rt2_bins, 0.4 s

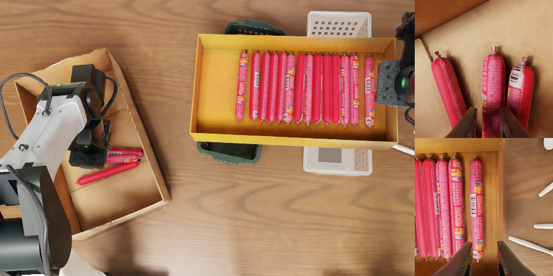R 386 -255 198, 33 -1 -94, -6 -100 -1, 20. L 283 319 39, -23 25 -94, 97 1 -24, 19. Camera 144 -3 875, 21 9 -97, 2 -100 -9

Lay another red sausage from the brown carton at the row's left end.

0 128 128 128 128 128 128 201 129 129 128 128 128 130 204
